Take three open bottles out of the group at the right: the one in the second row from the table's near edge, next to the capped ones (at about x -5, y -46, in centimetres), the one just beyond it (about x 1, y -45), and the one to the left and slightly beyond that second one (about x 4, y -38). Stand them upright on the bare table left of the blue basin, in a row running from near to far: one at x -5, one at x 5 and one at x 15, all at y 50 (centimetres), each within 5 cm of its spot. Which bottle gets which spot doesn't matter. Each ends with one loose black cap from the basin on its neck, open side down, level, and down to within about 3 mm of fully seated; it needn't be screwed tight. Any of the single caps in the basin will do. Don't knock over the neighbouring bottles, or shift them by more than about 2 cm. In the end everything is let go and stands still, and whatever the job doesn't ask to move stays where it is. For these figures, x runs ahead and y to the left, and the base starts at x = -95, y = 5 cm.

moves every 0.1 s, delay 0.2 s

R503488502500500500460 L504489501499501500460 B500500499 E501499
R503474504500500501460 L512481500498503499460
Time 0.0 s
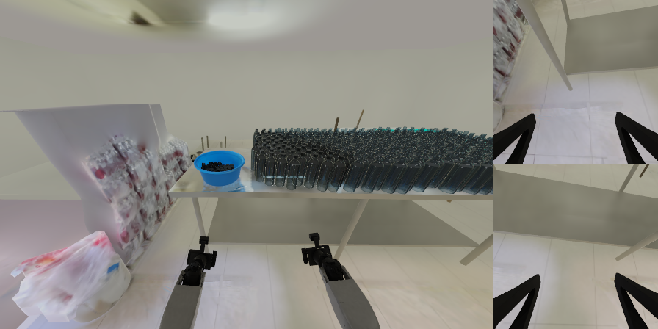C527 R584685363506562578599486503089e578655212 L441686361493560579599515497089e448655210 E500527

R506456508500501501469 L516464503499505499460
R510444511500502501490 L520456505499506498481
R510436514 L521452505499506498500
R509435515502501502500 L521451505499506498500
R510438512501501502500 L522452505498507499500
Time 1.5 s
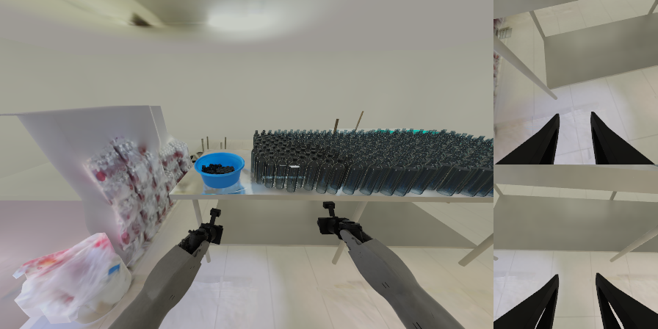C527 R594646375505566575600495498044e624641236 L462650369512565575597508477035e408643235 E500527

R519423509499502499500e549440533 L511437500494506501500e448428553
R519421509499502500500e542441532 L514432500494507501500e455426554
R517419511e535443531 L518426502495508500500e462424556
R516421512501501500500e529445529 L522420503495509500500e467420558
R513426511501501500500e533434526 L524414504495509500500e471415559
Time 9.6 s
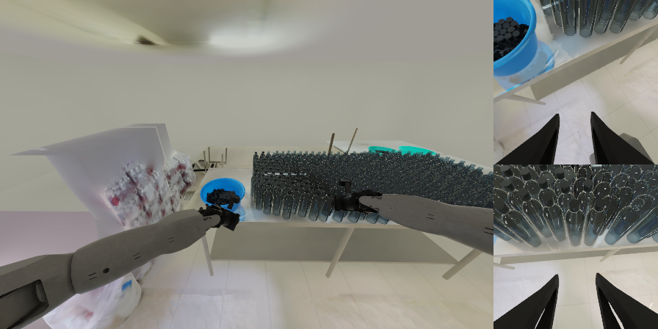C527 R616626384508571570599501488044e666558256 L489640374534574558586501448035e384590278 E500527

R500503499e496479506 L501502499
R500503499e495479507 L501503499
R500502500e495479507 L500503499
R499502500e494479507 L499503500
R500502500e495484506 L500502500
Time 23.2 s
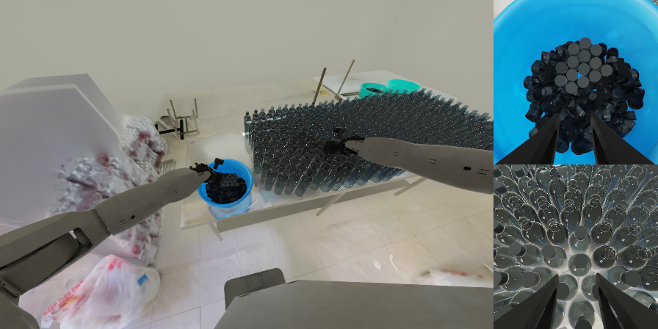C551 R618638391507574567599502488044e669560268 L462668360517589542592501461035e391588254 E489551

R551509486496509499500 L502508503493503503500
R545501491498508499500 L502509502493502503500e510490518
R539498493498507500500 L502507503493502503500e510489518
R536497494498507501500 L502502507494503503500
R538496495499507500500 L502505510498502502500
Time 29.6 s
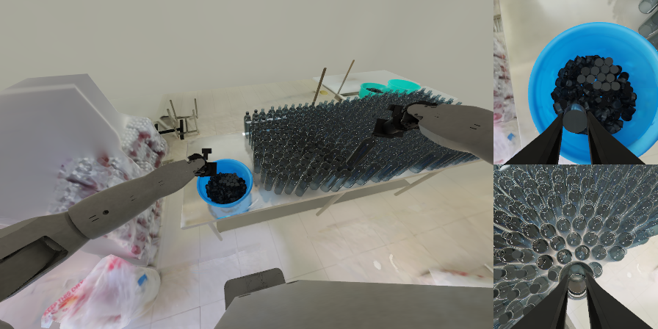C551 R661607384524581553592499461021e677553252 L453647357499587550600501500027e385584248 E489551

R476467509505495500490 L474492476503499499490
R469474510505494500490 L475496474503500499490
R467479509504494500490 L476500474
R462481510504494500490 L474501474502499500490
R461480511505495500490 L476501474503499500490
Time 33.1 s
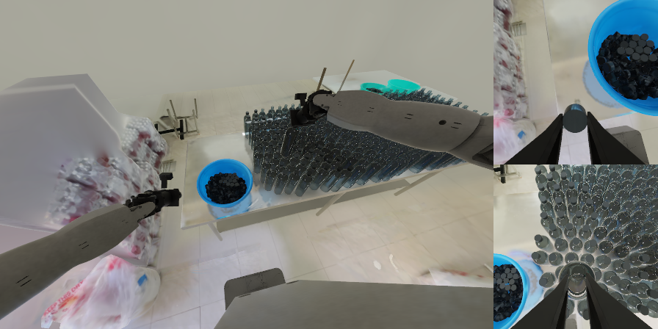C551 R560600395495578562600500509021e649554295 L420647325498580560600501502027e366568205 E489551

R491478508504500502490
R494478508504500502490
R497478508504500502490
R499478508504501501490
R499478508504501501490
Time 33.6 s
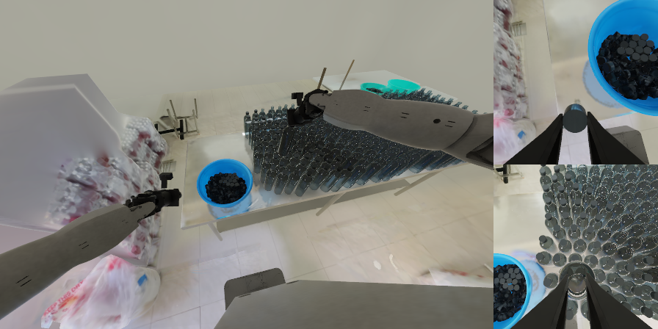C551 R557600395494578562599500510021e647554297 L420647325498580560600501502027e366568205 E489551

R499478508504501501490
R498478508504500501490
R498481506504500501490
R499488504
R500496501
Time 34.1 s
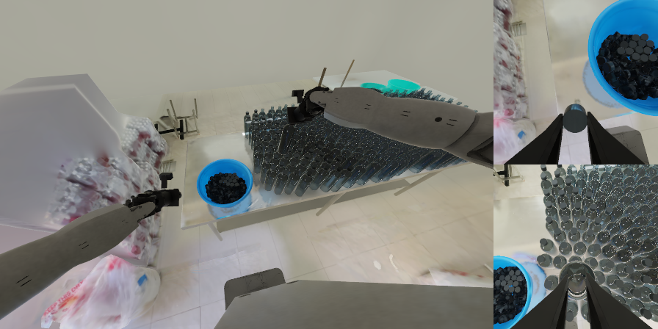C551 R557596397494576564599500510021e647554297 L420647325498580560600501502027e366568205 E489551

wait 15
R500498500
R487498498500498500490
R475498496500497500490
R463499494499495500490
R456499493499493501490
R459499494499493501490
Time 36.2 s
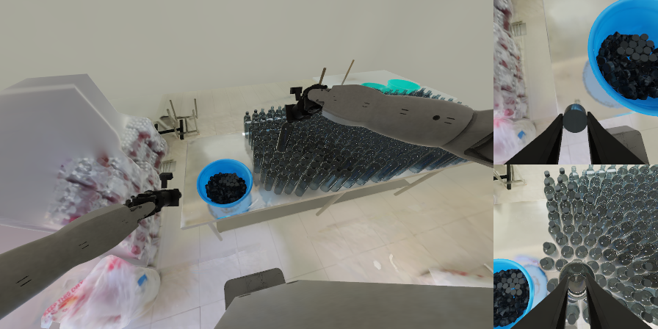C551 R552595397493575565599500512021e645553299 L420647325498580560600501502027e366568205 E489551

R462499494500494500490
R463499495500495499490
R464500495500496499490
R461500494500495500490
R459499493500495501490
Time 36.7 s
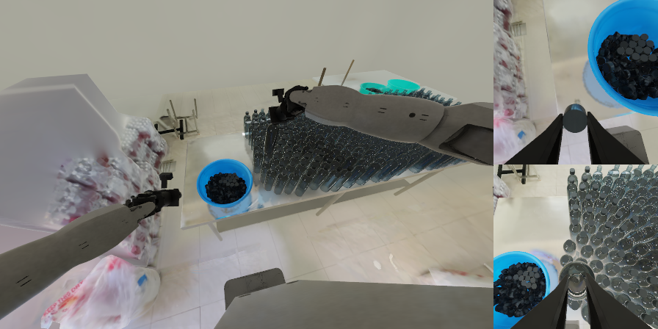C551 R533595394486576564598500522021e636554306 L420647325498580560600501502027e366568205 E489551

R462499494500495501490
R462500495499495500490e476494514
R461500495499495500490e474493514
R462497495500495500490
R460492495501495501490
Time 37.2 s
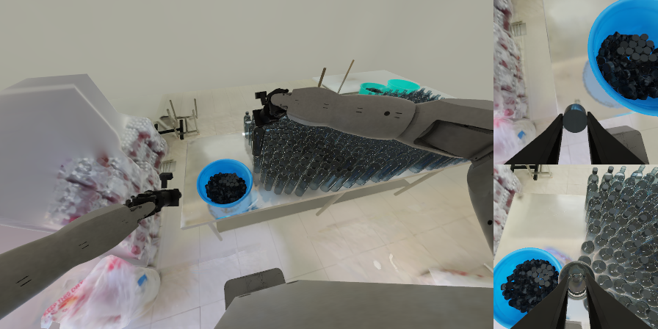C551 R516597391480577561595500530021e625554313 L420647325498580560600501502027e366568205 E489551

R460493495501495501490
R461495496501495500490
R461496495500494500490
R460497494500494500490 L499498500
R462497494500495500490
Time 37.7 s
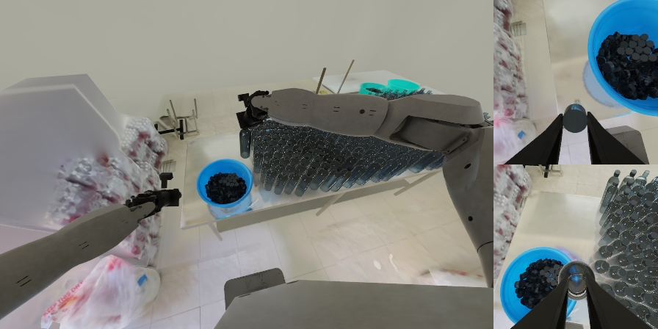C551 R498598389475577559593500538021e613554318 L420647325498580560600501502027e366568205 E489551

R461498494500495500490
R460500494499494500490
R461500494500494500490
R461500494500495499490
R461501493499495499490
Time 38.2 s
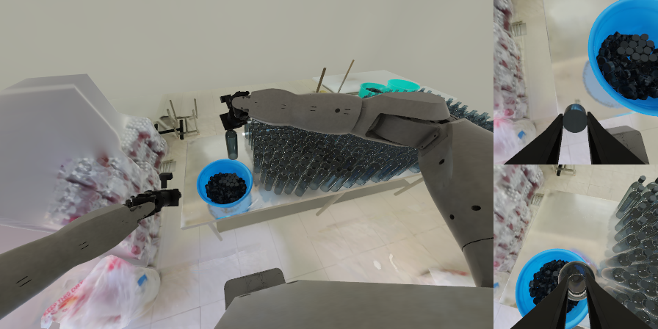C551 R480598387470577557589501546021e599554322 L420647325498580560600501503027e366568205 E489551

R462501493499494500490
R461501493499494500490
R461502494499495499490
R463502495500495499490e467505501
R460502492499494500490e467505500
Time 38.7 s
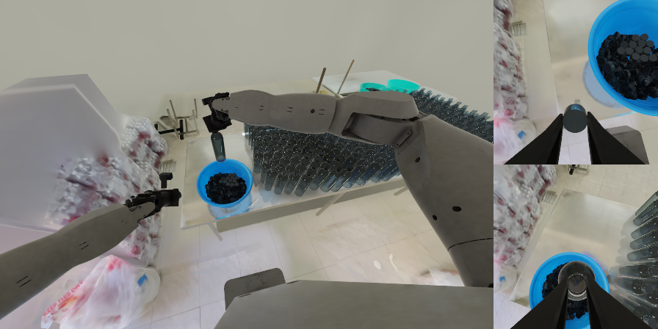C551 R463599384465578553584501554021e585554324 L420647325498580560600501502027e366568205 E489551

R460503492498495500490
R462502493499496499490
R461500493500495500490
R460501492499495500490
R462502493499496500490
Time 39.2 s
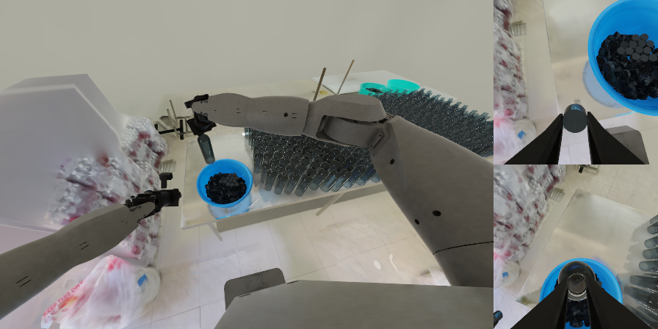C551 R445601383462578549579500561020e569556324 L420647325498580560600501502027e366568205 E489551

R462504493500495499490
R461507492499494500490
R463508492499494499490
R466514493499496499490
R469520494499497500490
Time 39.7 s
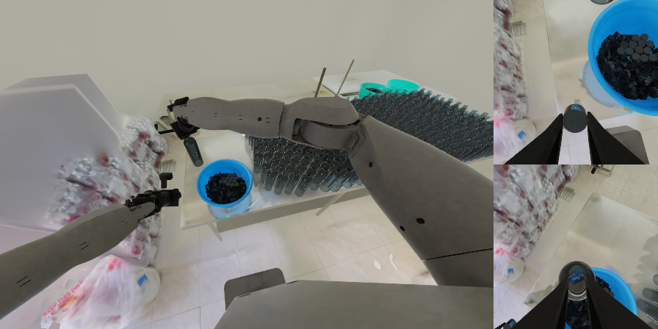C551 R427604380458579545573500568020e553557322 L420647325498580560600501502027e366568205 E489551

R472524494
R480531494
R485533495
R489533497e486525489
R494535498e490527490
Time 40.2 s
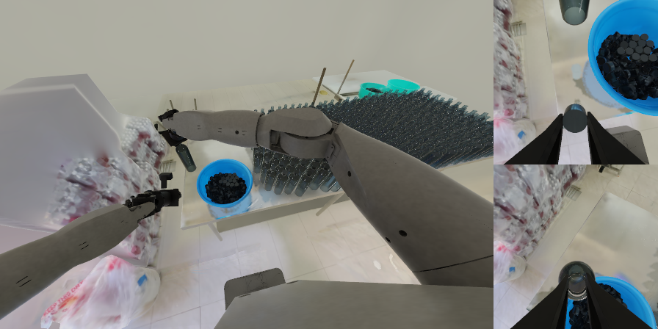C551 R415616378457579543571500571020e540562318 L420647325498580560600501502027e366568205 E489551

R498539498
R499539496
R498536497
R497533498e491524488
R496533498e491526486
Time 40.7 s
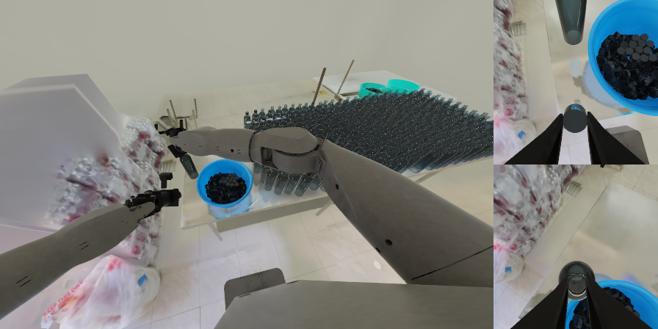C551 R414634378457580542571500571020e535573313 L420647325498580560600501502027e366568205 E489551

R497537495
R498536493
R497526496
R495513497 L501498501
R495508498e494512490
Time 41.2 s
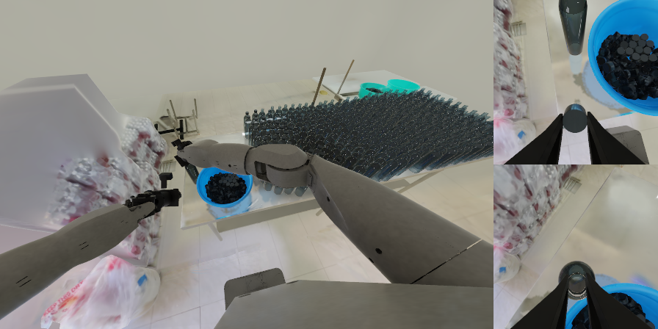C551 R415651379458580542571500570020e532583308 L420647325498580560600501502027e366568205 E489551

R496508498e494513490
R497511495
R499513493
R498508496
R497504497
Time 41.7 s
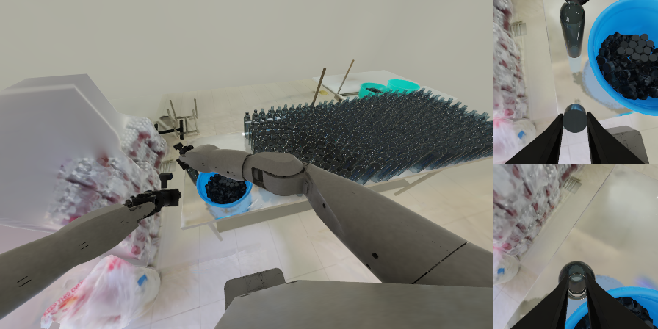C551 R414657379457580543571500570020e530588305 L420647325498580560600501502027e366568205 E489551

R496503496
R497505495
R498508495
R498508494e499508494
R498506494e499507495
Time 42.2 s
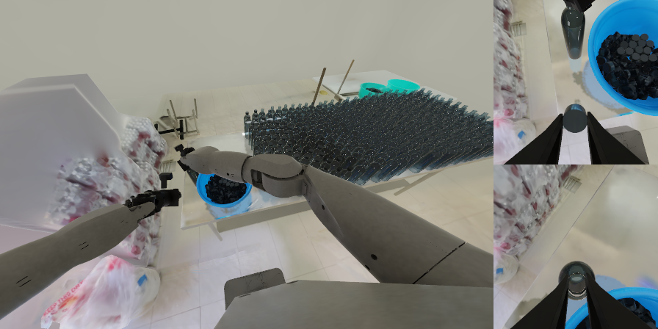C551 R414659379457579543571500570020e529589304 L420647325498580560600501502027e366568205 E489551

R499506494
R500506493
R500505494
R500505494
R500504495
R500504495
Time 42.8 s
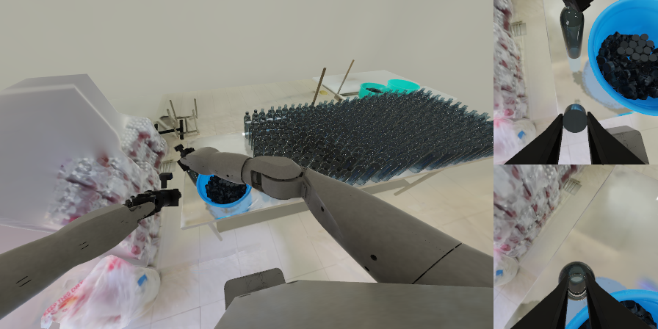C551 R414659379456578544571500570020e529591303 L420647325498580560600501502027e366568205 E489551

R500503496
R500503496
R500503495
R500503495
R501503496
R501503496
R501503497
R501503497
R501502496
R500502496
R501503497
R501503497
R500502496
R500502496
R500502496
R500502496
R500502496
R500502496
R500502497499499499526
R501502497499499499526
R501501498500499499519
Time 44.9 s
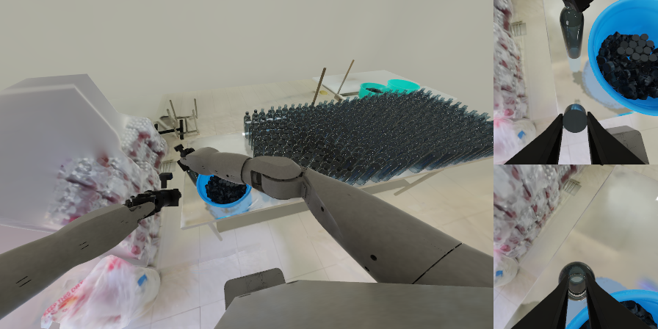C551 R413659379456578544571500570023e529591303 L420647325498580560600501502027e366568205 E489551

R500494504
R500492506
R500494505
R500494504
R500495503
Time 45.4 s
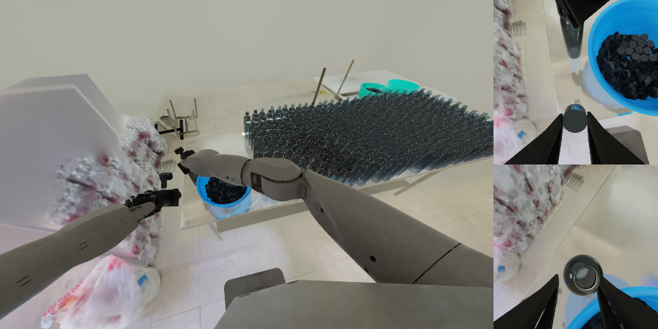C551 R414662376457580542570501571044e529591302 L420647325498580560600501502027e366568205 E489551

R500496502
R500484501
R500472500
R503462500
R511459505
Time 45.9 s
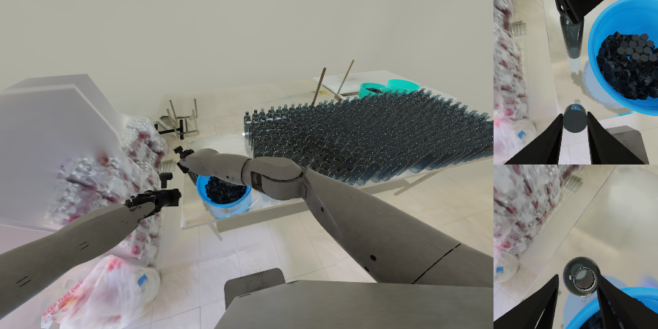C551 R413659376457579543570500571044e530590303 L420647325498580560600501502027e366568205 E489551

R516464506
R527476507500504500500
R535485506499506500500
R528495503499504500500e529492513
R531504503499504499500e530493512
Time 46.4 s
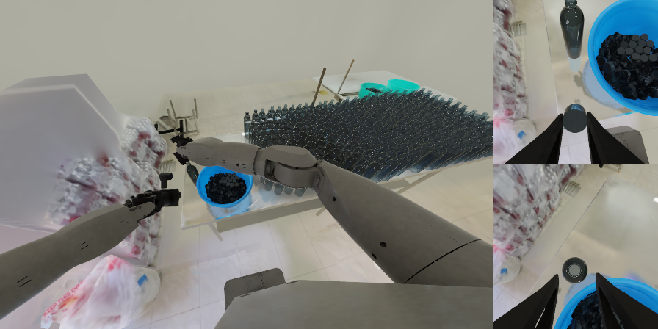C551 R418641377457578545572500569044e540586310 L420647325498580560600501502027e366568205 E489551

R536502505500505499500
R535494505500505501500
R539499505499506500500
R542504505499506500500
R542506503499505500500e538497506
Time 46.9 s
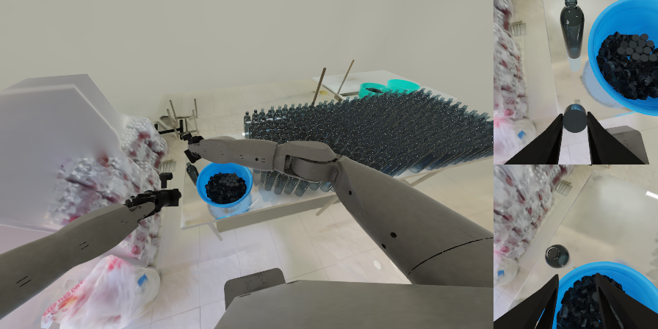C551 R433639379461579548577500563044e556586315 L420647325498580560600501502027e366568205 E489551

R541505503499505500500e537494506
R542501505500506499500
R540495507500506500500
R540498505500505500500
R541500505500506500500
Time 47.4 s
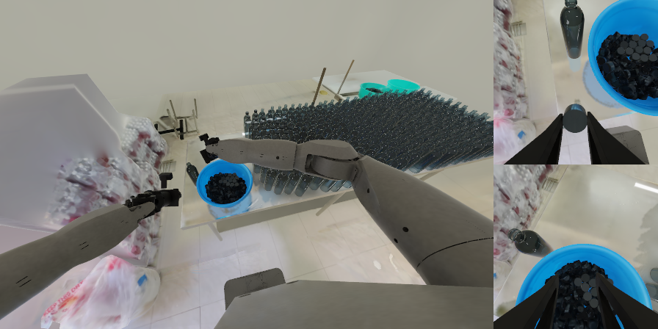C551 R452642380466579551583500556044e572586317 L420647325498580560600501502027e366568205 E489551

R541503503499506500500e534492501
R541504503498506500500e534490501
R541500504500505499500
R540495507501506500500
R540497506500506501500
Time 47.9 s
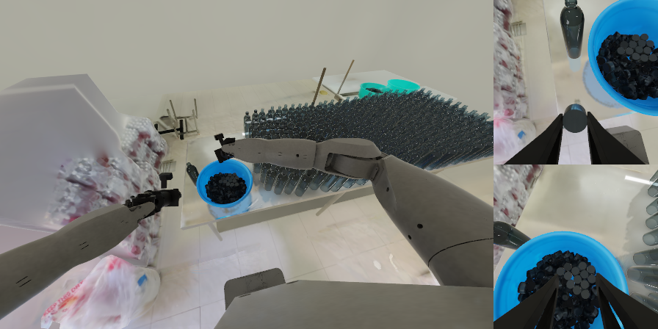C551 R471643381471580553588500548044e588585317 L420647325498580560600501502027e366568205 E489551

R541499505499506500500
R542500504499505500500e531489496
R541502503499505500500e531488496
R542501504500506499500
R540497506501506500500
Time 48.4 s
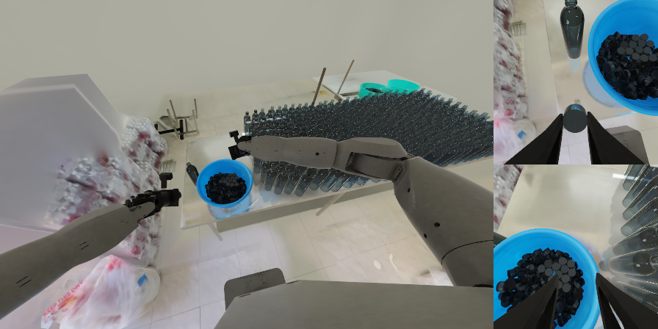C551 R489642384475579556592501540044e602583315 L420647325498580560600501502027e366568205 E489551

R539497504500505500500
R541499503499506500500
R541499504499506500500
R541499504500506500500
R541501503500506500500
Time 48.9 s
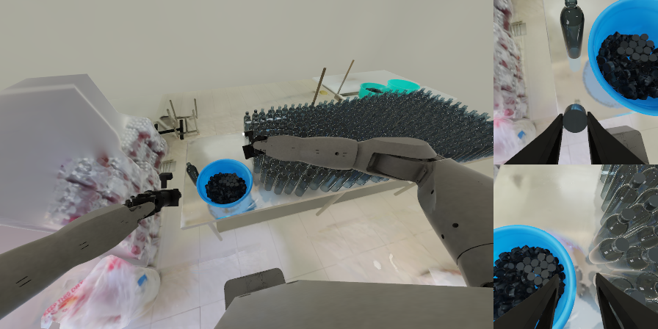C551 R508641386481579558595500531044e616580311 L420647325498580560600501502027e366568205 E489551

R541503502499506500500e526490489
R541503502499506500500e526489489
R541500503499505500500
R540497504500505500500
R540497504500506500500
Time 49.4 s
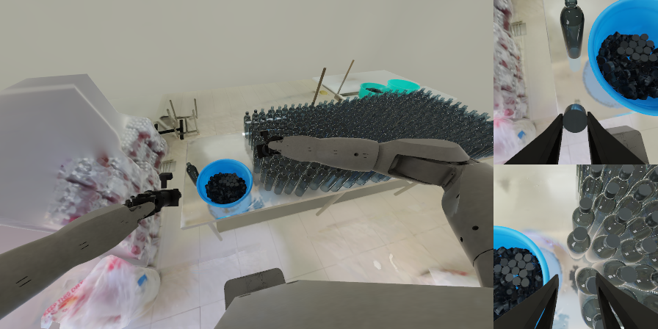C551 R526642387487580559598500522044e628577306 L420647325498580560600501502027e366568205 E489551

R540498504500506500500
R539498503500506500500
R541499503500506500500
R541499503499506500500
R540500502499506500500
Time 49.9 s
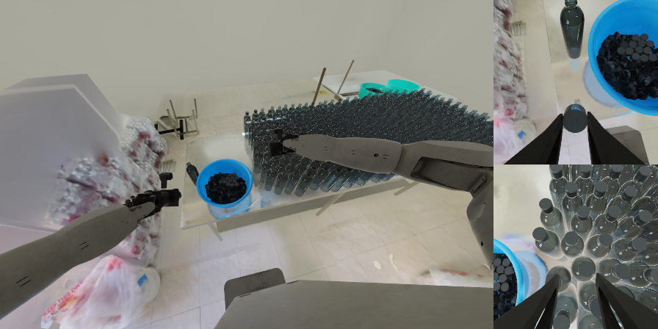C551 R545641389492579561599500513044e638574300 L420647325498580560600501502027e366568205 E489551

R540501502500506500500
R540501501500505501500
R540502501499505500500
R542501502499506500500
R541500503499506500500
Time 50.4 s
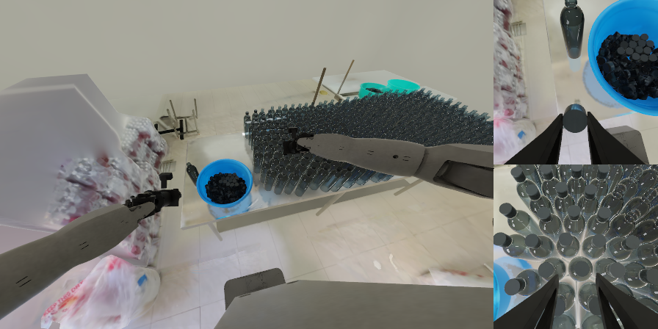C551 R563641391497579561600500504044e647571293 L420647325498580560600501502027e366568205 E489551

R540500502499506500500
R542501502500506500500
R542501502500506500500
R542501502499506500500
R541501503499506500500 L498497507
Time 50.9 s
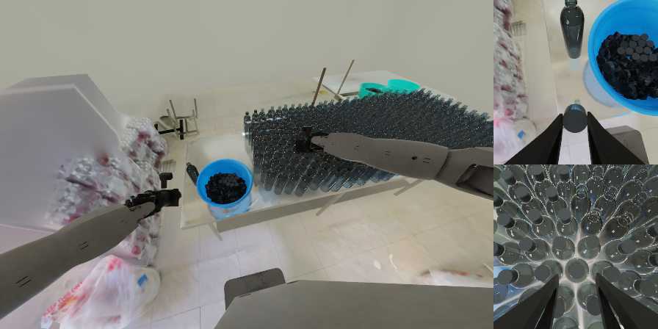C551 R581641392503579561600501495044e654569286 L420647325498580560600501502027e366568205 E489551

R541500503500506500500 L497495514
R541501502499506500500 L496494519
R541502501499506500500 L497491527
R541501502499506500500 L496490532
R540500502499506500500 L496490535
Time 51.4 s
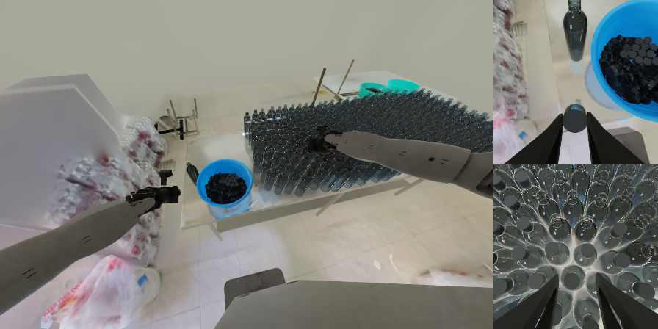C551 R600641394509579561599501485044e660567280 L418647329497580560600502503027e367569208 E489551

R541500502499506499500 L496489536
R541501501500505499500 L497489536
R540501501500505500500 L496490535
R542502501499506500500 L496489534
R543501501499506500500 L496490533e508508522
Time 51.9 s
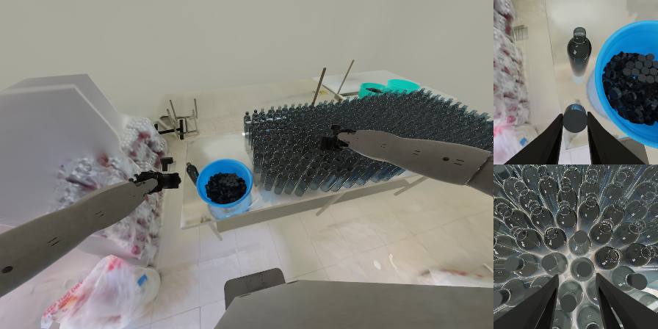C551 R618640396514579560597501476044e664565275 L415644345497580560600502503027e369572219 E489551

R540501501499506500500 L496490532e509508522
R540501501499506500500 L498496527
R540501501499506500500 L500505519
R538500501499505500500 L500504517
R525500500499503500500 L501500512
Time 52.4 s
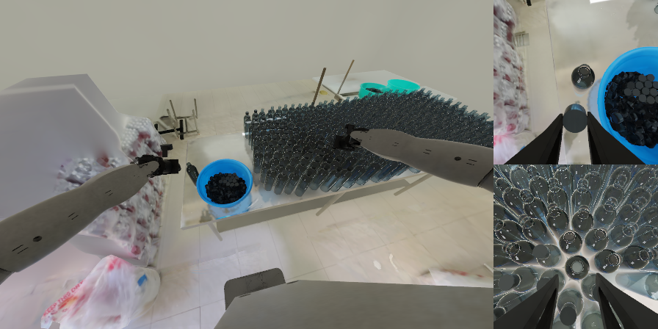C551 R637641398520579558594500467044e666563272 L412639360497579561600501503027e372575228 E489551

R522502500499504500500 L501502512
R520504500500504500500 L500505513
R520505500500504500500 L499507513
R516505499 L502505510
R510507499 L502504508
